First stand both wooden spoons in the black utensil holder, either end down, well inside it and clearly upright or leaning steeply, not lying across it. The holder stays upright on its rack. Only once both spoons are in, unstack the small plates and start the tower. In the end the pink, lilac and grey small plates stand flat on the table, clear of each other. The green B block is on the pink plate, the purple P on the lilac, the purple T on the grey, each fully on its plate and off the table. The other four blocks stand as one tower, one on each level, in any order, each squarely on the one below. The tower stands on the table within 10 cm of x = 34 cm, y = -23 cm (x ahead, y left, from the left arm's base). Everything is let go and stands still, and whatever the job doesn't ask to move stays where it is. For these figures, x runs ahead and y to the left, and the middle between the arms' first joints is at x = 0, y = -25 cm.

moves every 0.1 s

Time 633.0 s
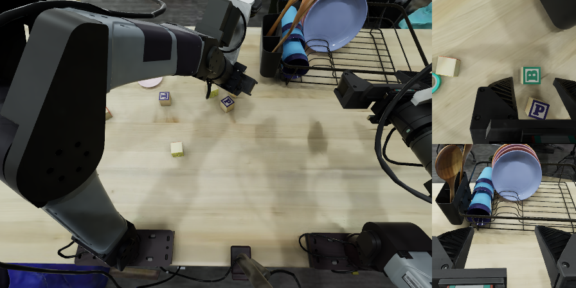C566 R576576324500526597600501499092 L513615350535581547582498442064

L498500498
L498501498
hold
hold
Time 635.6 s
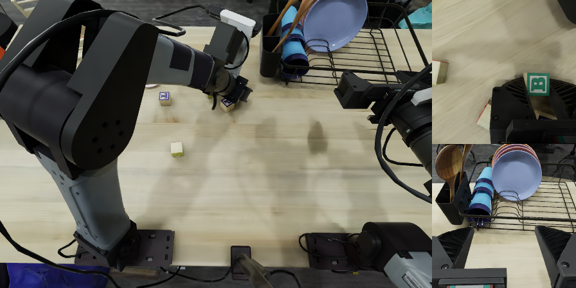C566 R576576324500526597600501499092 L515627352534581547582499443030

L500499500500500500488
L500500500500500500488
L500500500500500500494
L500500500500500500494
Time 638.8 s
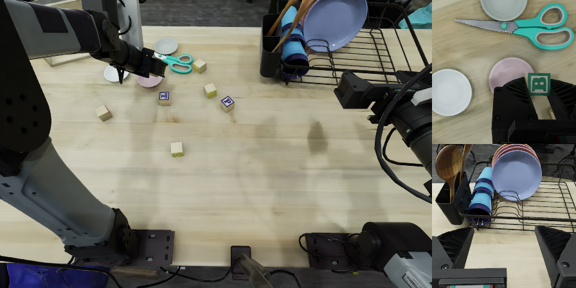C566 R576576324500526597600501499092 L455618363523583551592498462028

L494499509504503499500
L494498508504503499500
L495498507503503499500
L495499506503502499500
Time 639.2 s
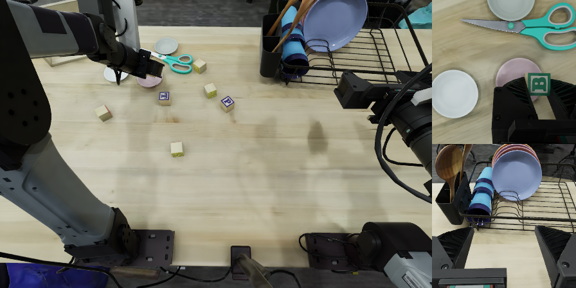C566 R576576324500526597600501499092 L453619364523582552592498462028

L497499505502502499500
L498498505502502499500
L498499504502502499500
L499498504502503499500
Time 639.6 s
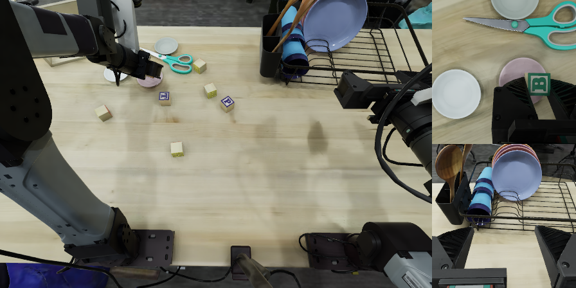C566 R576576324500526597600501499092 L452620364522582552593499462028

L499497504502503499500
L500496503502503499500
L501495503502502499500
L501494504502502499500
L501495503502502499500
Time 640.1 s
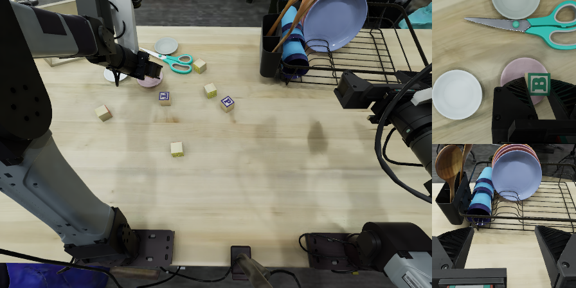C566 R576576324500526597600501499092 L451621364523582552592499462028

L501495503502502499500
L501495503
L501496503
L501496503
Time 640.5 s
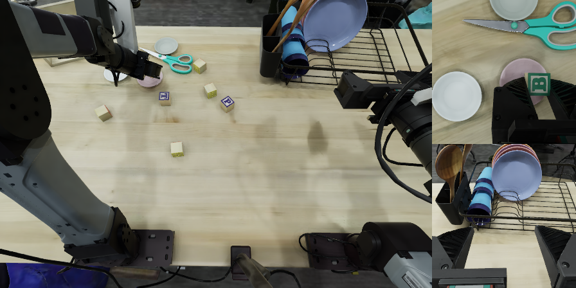C566 R576576324500526597600501499092 L452620364524582552592498460028

L500496503
L500497503
L500498502
hold
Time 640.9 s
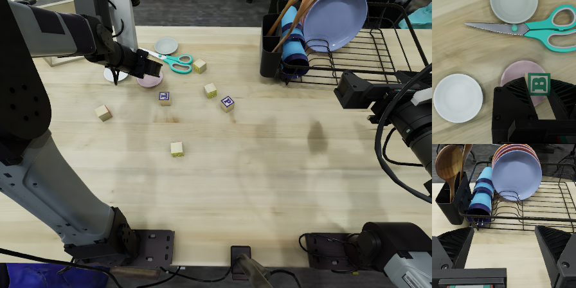C566 R576576324500526597600501499092 L452620365524581553592498460028

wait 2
L496505500
L493509500
L492514500
L492518499
L496518497
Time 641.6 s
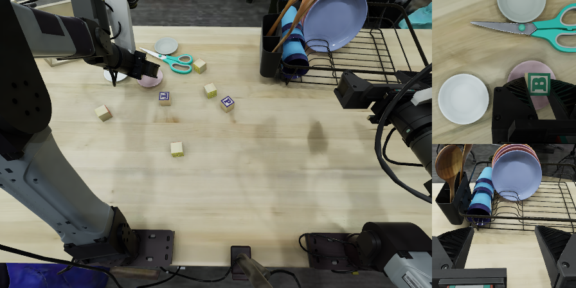C566 R576576324500526597600501499092 L449622367524581554592499461028

L499518496
L501516494
L501517492
L501517491497500499500
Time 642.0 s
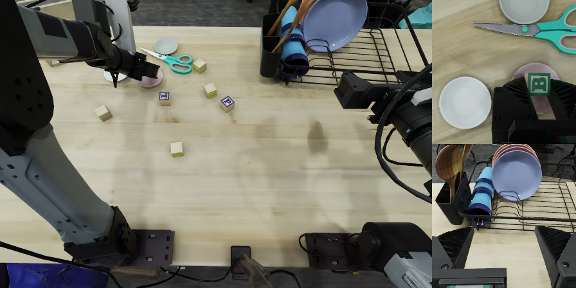C566 R576576324500526597600501499092 L449623368524580555592500460028

L501516491497500499500
L501514490497500499500
L501513490497500499500
L501513490497500499500
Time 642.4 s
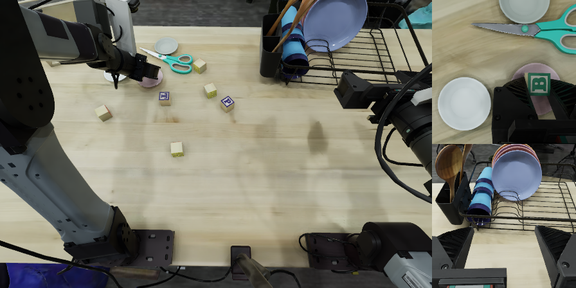C566 R576576324500526597600501499092 L449624368524580556592500460028

L501512490497500499500
L501511491497500500518
L501507495498500500518
L500503498499500500512
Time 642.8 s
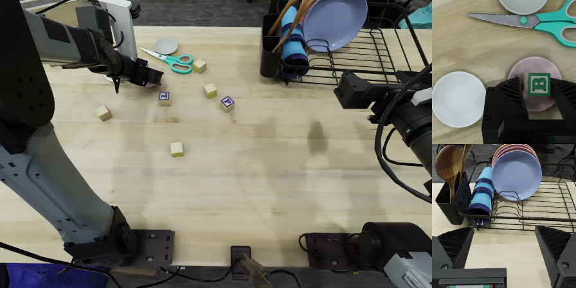C566 R576576324500526597600501499092 L449627365524581554592498460045

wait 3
L500491499
L500482499
L500464499499500500511
L500446500500500500511
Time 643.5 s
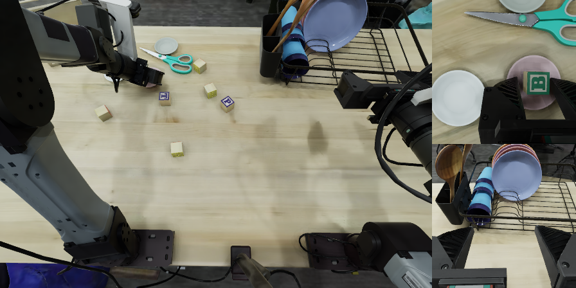C566 R576576324500526597600501499092 L449625365525582551592497460053

L506439497501502501510
L512438495502503501500
L526455487501506502500
L537472480498509502500
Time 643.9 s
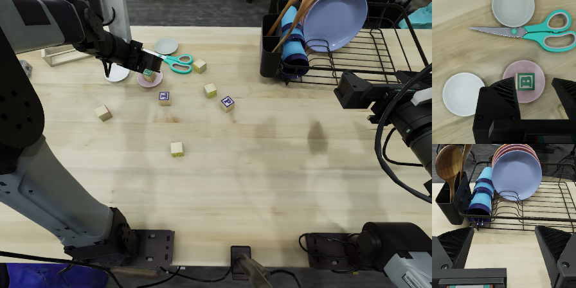C566 R576576324500526597600501499092 L452612364526581552591498458060

L537483480497509502500
L536488477497509503500
L534490475497508503500
L537489473498509504500
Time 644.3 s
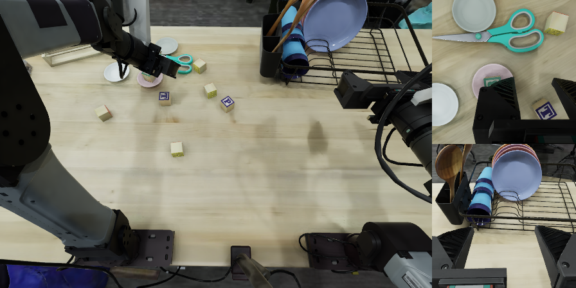C566 R576576324500526597600501499092 L465612359531583546585497448060

L526487481499506503500
L526486481500506503500
L527487481499507504500
L533488477499508504500
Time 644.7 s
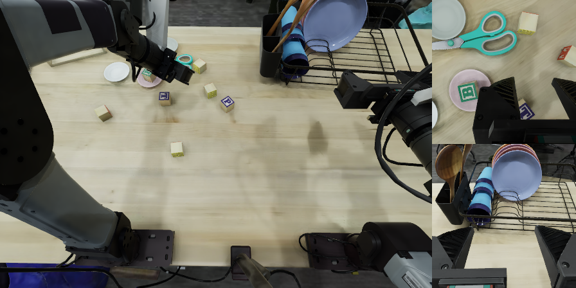C566 R576576324500526597600501499092 L475611354534585541580497440060

L527488481500506503500
L527488480500506503500
L526489480499506504500
L532489478499507504500
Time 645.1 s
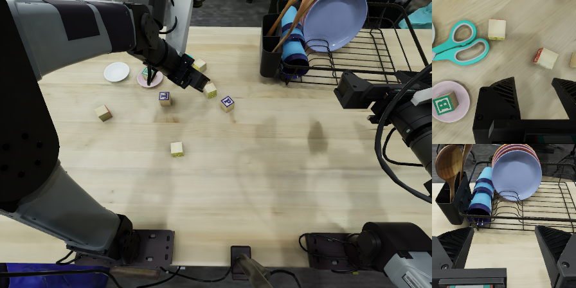C566 R576576324500526597600501499092 L486611349536586536574498432060

L525488481499505503500
L525490482499505503500
L522492483500504503500
L524494483500504503500
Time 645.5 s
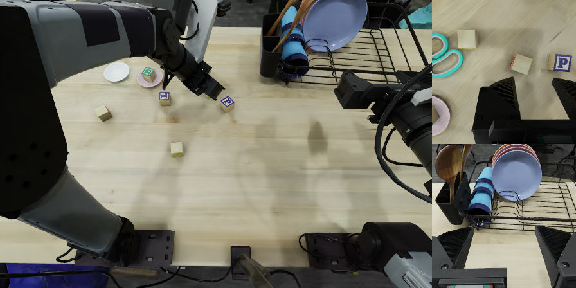C566 R576576324500526597600501499092 L496612344538587531567498426060

L525495483500504502500
L519498486500503502500
L511500490
L508500494500500502500
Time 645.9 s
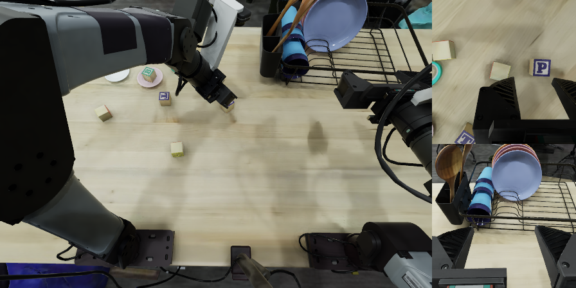C566 R576576324500526597600501499092 L503613339539588528563497422060

L507500496
L507499498
L507501498501499502500
L506502497500500502500
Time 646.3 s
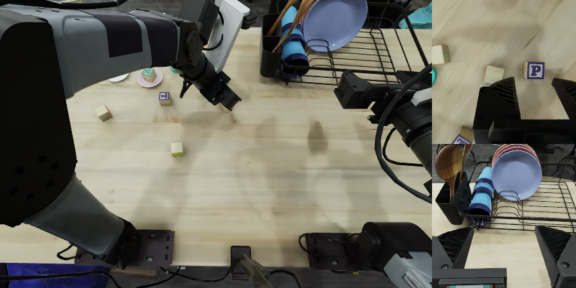C566 R576576324500526597600501499092 L505614338539588528561497421060

L503503497
L502503498
L503503498
L503502498
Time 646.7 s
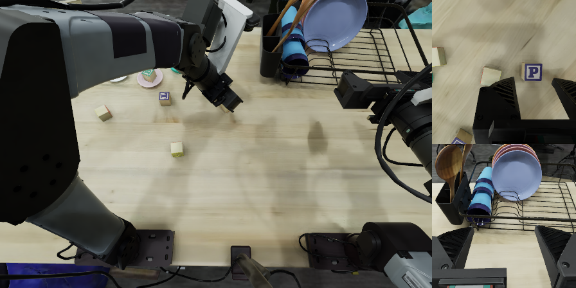C566 R576576324500526597600501499092 L507614337539588527561497420060

L502502498
L499501499
hold
hold
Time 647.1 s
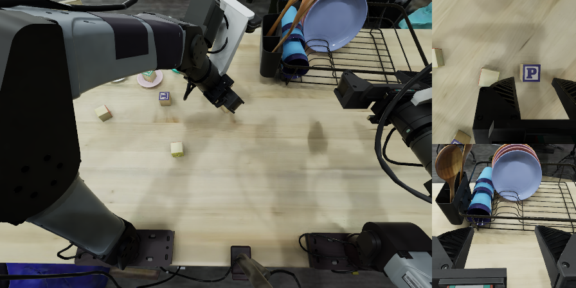C566 R576576324500526597600501499092 L507615337539588527560497420060

L500507500500498502494
L503514499500499502494
L505522500500499501493
L506526501
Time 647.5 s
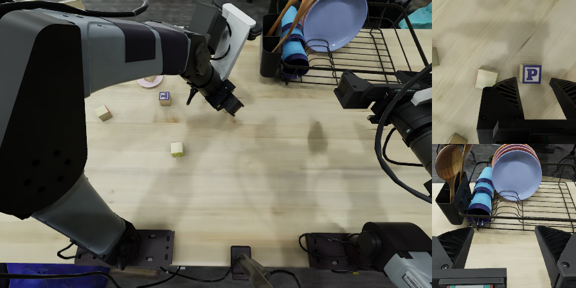C566 R576576324500526597600501499092 L508620336538589526561497421052

L505522504
L505516507
L505509508
L504506507
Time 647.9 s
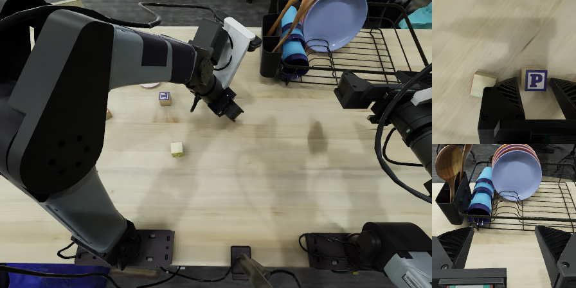C566 R576576324500526597600501499092 L509626337537589526561497421051

L503504504
L502503503
L501502502
L501501501
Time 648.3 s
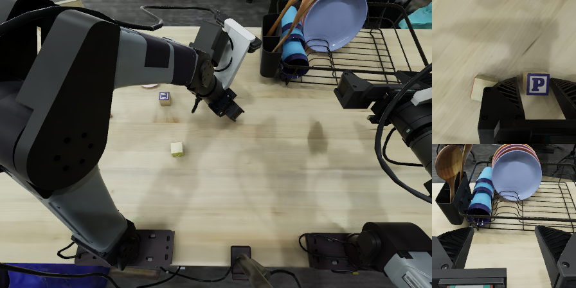C566 R576576324500526597600501499092 L509627338538588527561498421051

hold
hold
L500501500500500501494
L500501500500500501494
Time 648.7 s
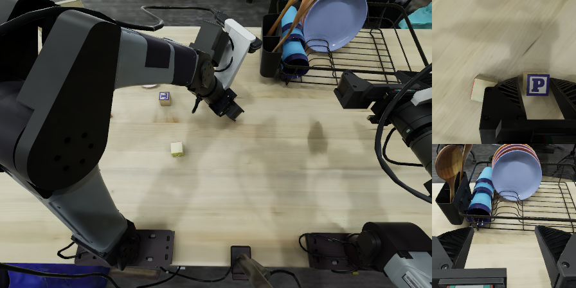C566 R576576324500526597600501499092 L509627338538589527562498421047

L500501500500500501488
L500500500500500500488
L500499500500500500488
L500499500500500500488
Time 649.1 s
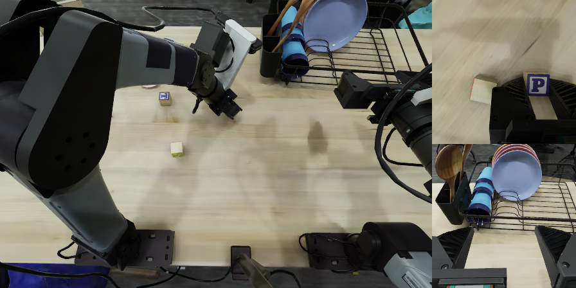C566 R576576324500526597600501499092 L509628338537589527561499421033

L500499500500500500488
L500499500500500500488
L500499500500500500494
L500499500500500500494
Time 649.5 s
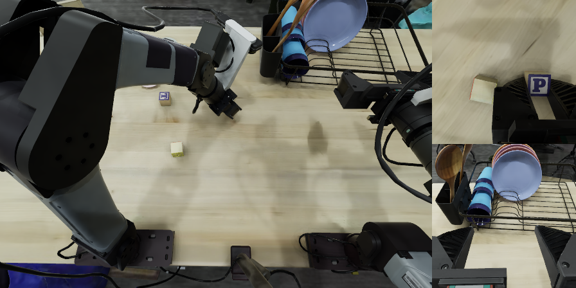C566 R576576324500526597600501499092 L509628338537589527562499421028

L500490500500500500494
L500480500500500500504
L499464501
L499447502
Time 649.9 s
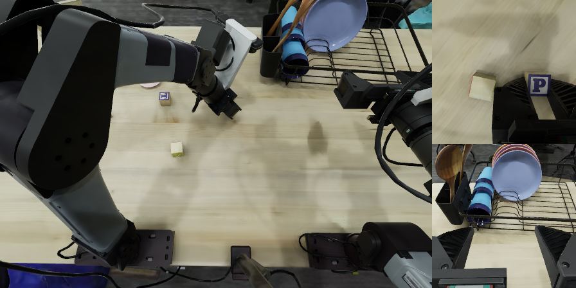C566 R576576324500526597600501499092 L509627337536590525562497421028

L491443508503498499500
L482447510503496498500
L468466510502493499500
L457482512500491500500
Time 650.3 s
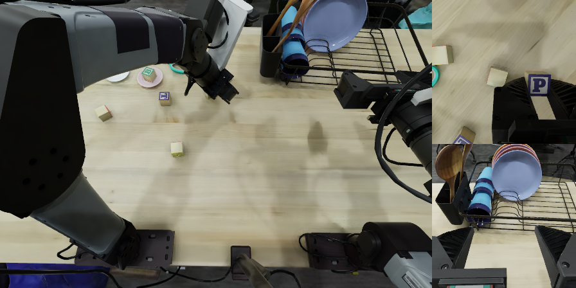C566 R576576324500526597600501499092 L506614340536589529565499424028

L457488512500492500500
L459488512501492499500
L460487512502493499500
L460487513502493499500
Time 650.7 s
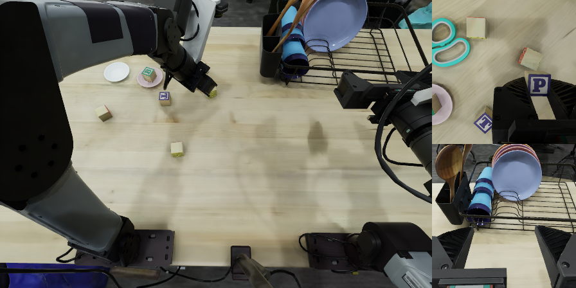C566 R576576324500526597600501499092 L489614346530590532575498434028

L472486508502496499500
L473486509502496498500
L471486511503496498500
L465485515503495498500
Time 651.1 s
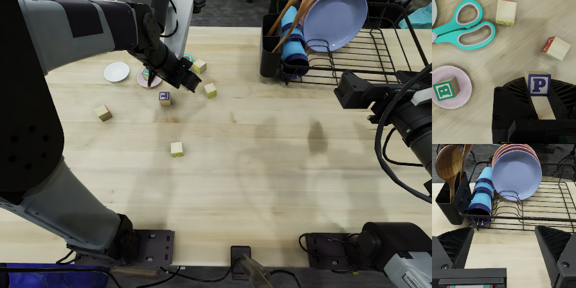C566 R576576324500526597600501499092 L479615348527590534580498440028

L472485513503496498500
L472486515503496498500
L472489515502496498500
L466491517502494498500
